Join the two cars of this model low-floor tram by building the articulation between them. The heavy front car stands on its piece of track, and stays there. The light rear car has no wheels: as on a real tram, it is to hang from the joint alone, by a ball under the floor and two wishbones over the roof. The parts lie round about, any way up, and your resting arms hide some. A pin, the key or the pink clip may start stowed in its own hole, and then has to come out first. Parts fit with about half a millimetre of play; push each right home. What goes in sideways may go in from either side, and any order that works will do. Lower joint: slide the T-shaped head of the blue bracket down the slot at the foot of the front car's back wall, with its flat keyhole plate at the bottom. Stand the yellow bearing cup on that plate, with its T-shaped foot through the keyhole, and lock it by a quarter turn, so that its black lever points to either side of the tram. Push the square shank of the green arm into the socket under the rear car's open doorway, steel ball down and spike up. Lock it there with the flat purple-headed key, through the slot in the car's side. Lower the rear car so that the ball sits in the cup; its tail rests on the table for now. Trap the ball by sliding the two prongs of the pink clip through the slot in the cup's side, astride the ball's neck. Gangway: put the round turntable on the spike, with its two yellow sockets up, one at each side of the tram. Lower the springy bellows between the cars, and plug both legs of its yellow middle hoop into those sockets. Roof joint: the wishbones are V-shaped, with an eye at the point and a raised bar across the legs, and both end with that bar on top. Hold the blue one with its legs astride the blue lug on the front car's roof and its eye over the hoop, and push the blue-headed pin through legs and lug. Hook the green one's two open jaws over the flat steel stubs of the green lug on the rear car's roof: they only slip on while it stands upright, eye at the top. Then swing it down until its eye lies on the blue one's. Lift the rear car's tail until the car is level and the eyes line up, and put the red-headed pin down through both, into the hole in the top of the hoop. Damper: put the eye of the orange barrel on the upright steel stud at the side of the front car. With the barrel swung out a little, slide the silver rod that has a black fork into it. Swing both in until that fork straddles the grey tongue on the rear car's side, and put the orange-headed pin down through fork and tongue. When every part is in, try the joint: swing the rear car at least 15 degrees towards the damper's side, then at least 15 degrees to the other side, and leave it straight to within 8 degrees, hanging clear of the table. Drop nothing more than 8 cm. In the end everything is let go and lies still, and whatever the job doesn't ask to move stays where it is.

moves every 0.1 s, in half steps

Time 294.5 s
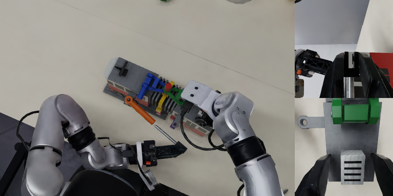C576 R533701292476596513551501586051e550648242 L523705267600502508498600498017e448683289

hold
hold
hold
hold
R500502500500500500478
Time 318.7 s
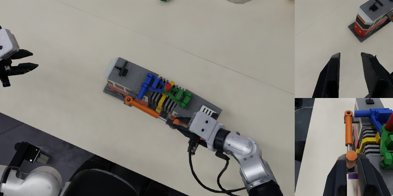C576 R516694284421547540545500589012e558654222 L435673316565568534548499412027e403650255

hold
hold
hold
hold
R500506500
R500512500
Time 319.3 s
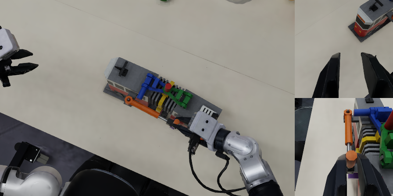C576 R516695284421547540546500589012e558654222 L435673316565568534548499412027e403650255

R500514500
R499516498501500502490
R499514498
R499514498
R500508500
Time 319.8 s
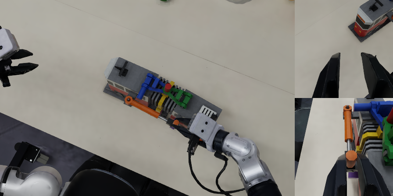C576 R516698284421546541546501589012e558656223 L435673316565568534548499412027e403650255

R500504500
hold
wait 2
R499500498500500500540
R500500500500500500540
R500500500500500500531
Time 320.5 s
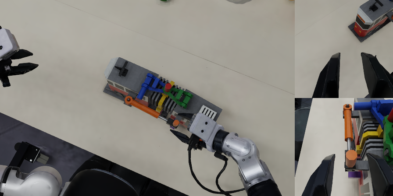C576 R516698284421546541546500589040e558656223 L435673316565568534548499412027e403650255

R500498500500500500511
R513492494
R525484487
R535478485
R533476486
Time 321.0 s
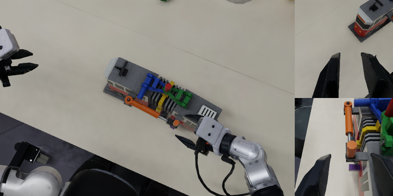C576 R520697282422547540546501589051e558655220 L435673316565568534548499412027e403650255

R535474489499500494500
R537472495496500486500
R544472507484502470500
R550476515477502458500
R555482530467506445500
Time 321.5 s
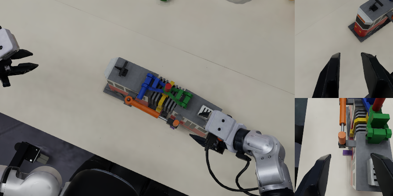C576 R529690282432565534545499589051e557649221 L435673316565568534548499412027e403650255

R557488540462508438500
R549494542464512439500
R543500538468514442500
R530510524475514452500
R521514517481514458500
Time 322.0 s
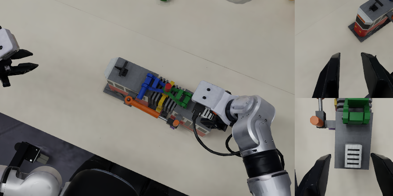C576 R534690290466593517548502588051e551643236 L435673316565568534548499412027e403650255

R515520509490512472500
R508524508494508481500e494510520
R501530508498504490500e502518514
R494530511
R493528514505500498500
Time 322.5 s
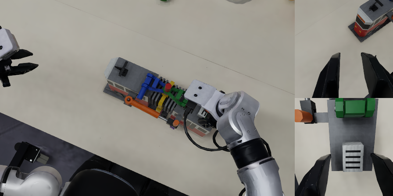C576 R535698291477596512552502585051e550645241 L435673316565568534548499412027e403650255

R492530512
R491518510
R492502508
R495494504
R495494504
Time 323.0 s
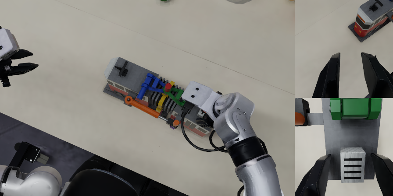C576 R534701291477597513552501586051e550647242 L435673316565568534548499412027e403650255

R495494504
R498494505
R497494503
R499496503
R499496503
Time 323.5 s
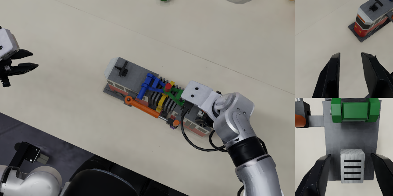C576 R534701292477596514551500586051e550647242 L435673316565568534548499412027e403650255

hold
hold
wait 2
R498502501500500500478
R496506502500500500478
R496506502500500500488
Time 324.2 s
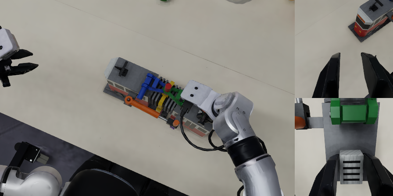C576 R533701292477596514551499586031e550647242 L435673316565568534548499412027e403650255

R498504501
R499504498
R501504497
R501504497
R501504497
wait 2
R497500493500510500500
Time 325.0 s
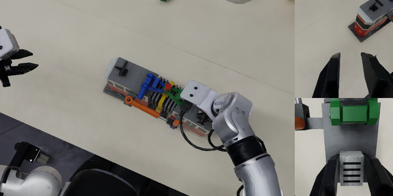C576 R533701292477596514552500586030e550647242 L435673316565568534548499412027e403650255

R492498486500518500500
R485498480500522500500
R484498483500522500500
R487498486500518500500
R487498486498516501500
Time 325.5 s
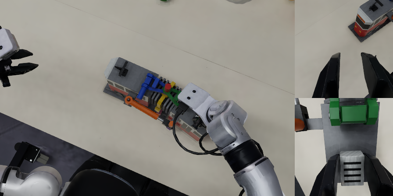C576 R531701289480596518564499577030e550646241 L435673316565568534548499412027e403650255

R487498486498516501500
R487500486498518501500
R491500489498512501500
R495500493
hold
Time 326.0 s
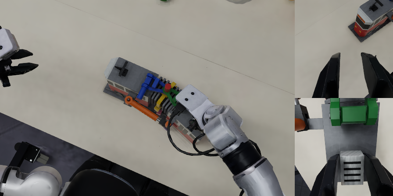C576 R529701287481596519571500570030e550646241 L435673316565568534548499412027e403650255

hold
hold
R506500508500486500500
R514500518500474500500
R525502528503464497500
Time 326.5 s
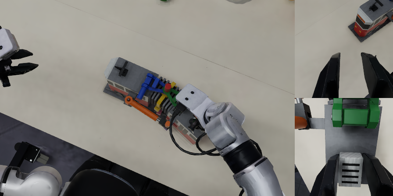C576 R529701288478596517566502575030e550646241 L435673316565568534548499412027e403650255

R530500533505462496500
R527500532503460497500
R525500533503462497500
R525502533500462496500
R523500532500462496500
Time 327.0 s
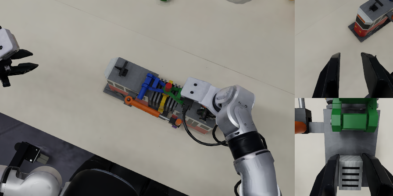C576 R533701295473596512543501590030e549648244 L435673316565568534548499412027e403650255

R522500530502464495500
R520498526502470495500
R518498521500476496500
R515498513500486496500
R514498511501486497500
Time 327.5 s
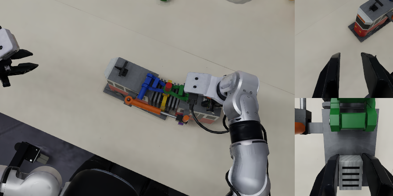C576 R535701300472596506522500597030e545652250 L435673316565568534548499412027e403650255

R512500512501484497500
R509500516501482497500
R512496517503482497500
R512496512501490497500
R510496507500494496500
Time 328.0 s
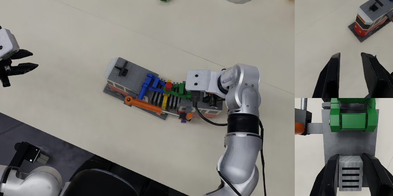C576 R535701303471596503510500599030e541655255 L435673316565568534548499412027e403650255

R509498500
R508498499
R508498499
R508498499
R506498499
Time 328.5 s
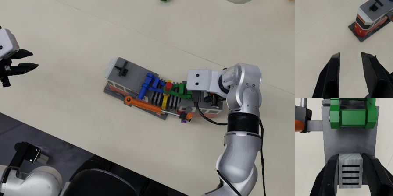C576 R536701303471596503510500600030e540655255 L435673316565568534548499412027e403650255

hold
hold
hold
hold
R500500489500510500500
R499500478500520500500
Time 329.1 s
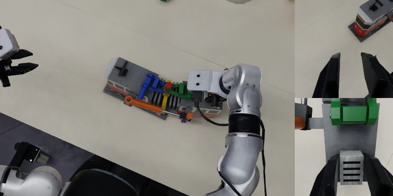C576 R537700302473596504513500599030e542654254 L435673316565568534548499412027e403650255

R493502470500528500500
R481506471499526503500
R480506474499526503500
R482504479499522503500
R486502482500520504500
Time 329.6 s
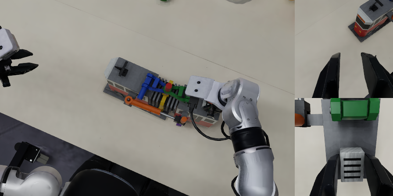C576 R537701297476597509532499595030e548649246 L435673316565568534548499412027e403650255

R486502484500518504500
R486502482500518504500
R484500483500518504500
R484498489500512504500
R488498497500506504500
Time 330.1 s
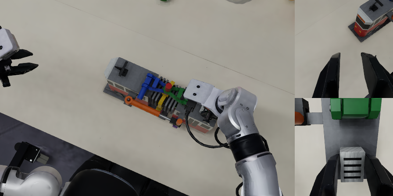C576 R536701294477597512544499590030e549648243 L435673316565568534548499412027e403650255

R489498500
R490498502
R492498501
R492498501
R494498501
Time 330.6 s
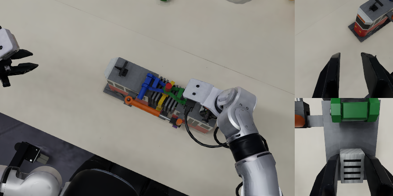C576 R535701294476596512544499590030e549648243 L435673316565568534548499412027e403650255

R496500500
hold
hold
hold
hold
R500500500500500500516
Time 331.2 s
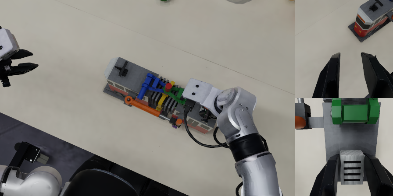C576 R534701294476596512544500590033e549648243 L435673316565568534548499412027e403650255

R500500500500500500516
R500498500500500500509
hold
R505484498
R509468496
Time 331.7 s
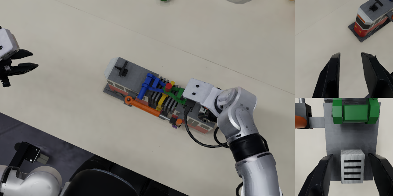C576 R534700294475596512544500590045e549647243 L435673316565568534548499412027e403650255

R513458494
R515456495
R516460497503510501500
R517462499505520502500
R527454488507538512500
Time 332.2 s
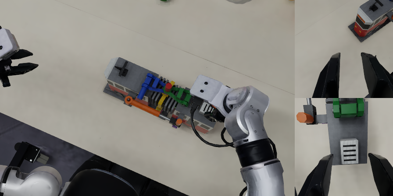C576 R537690293474595516550499586045e550644238 L435673316565568534548499412027e403650255

R532444479511548519500
R563444448514552527500
R578450424516546530500
R585460401519542529500
R578466394521536523500
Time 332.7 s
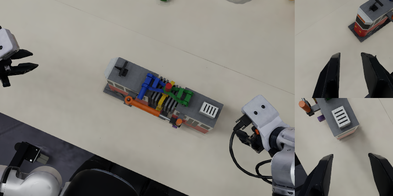C576 R555679277467585541580502560045e555644217 L435673316565568534548499412027e403650255

R564470393526536519500
R551472401528534514500
R536474414529534511500
R522476427527532508500
R508486459515518504500
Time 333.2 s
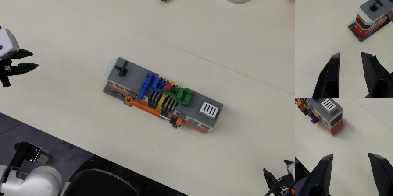C576 R566672256475569568594500534045e549651192 L435673316565568534548499412027e403650255

R500498485503506503500e486498482
R495504502e498488501
hold
R500496504
hold
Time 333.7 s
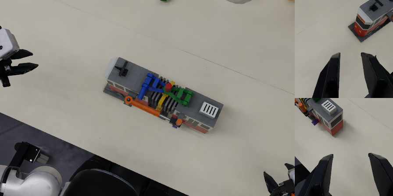C576 R566672255475569568594500534045e548651191 L435673316565568534548499412027e403650255

hold
hold
hold
hold
hold
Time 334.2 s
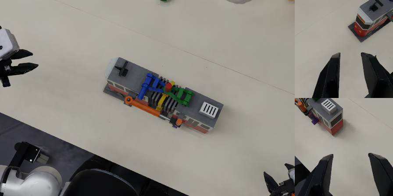C576 R566672255475569568594501533045e548650191 L435673316565568534548499412027e403650255

hold
hold
hold
hold
hold
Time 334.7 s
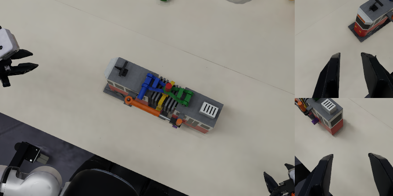C576 R566673255475569568594501533045e548650191 L435673316565568534548499412027e403650255

hold
hold
hold
hold
hold
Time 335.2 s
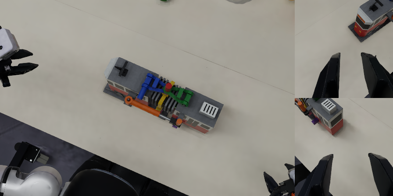C576 R566673255475569568594501533045e548650191 L435673316565568534548499412027e403650255

done
